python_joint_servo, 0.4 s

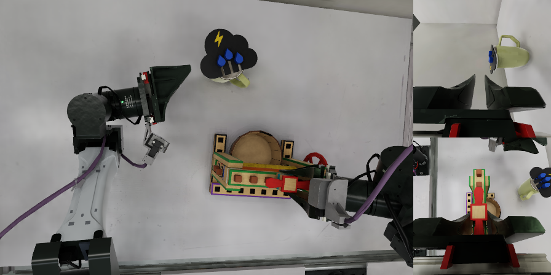R joints 23 100 88 -44 -49 -48, 340 -39 202, 4 83 -55, 100 -5 -1, 31. L joints 1 133 81 60 81 83, 543 168 166, 21 -98 0, 1 0 -100, 21. Camera 449 208 702, -5 -17 -98, 4 -99 16
right.servo_j([0.406, 1.748, 1.543, -0.763, -0.851, -0.831])
right.gripper.move(0.031)
left.servo_j([0.026, 2.319, 1.417, 1.044, 1.409, 1.453])
left.gripper.move(0.021)

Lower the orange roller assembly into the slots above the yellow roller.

right.servo_j([0.411, 1.735, 1.500, -0.727, -0.842, -0.846])
right.gripper.move(0.019)
left.gripper.move(0.022)
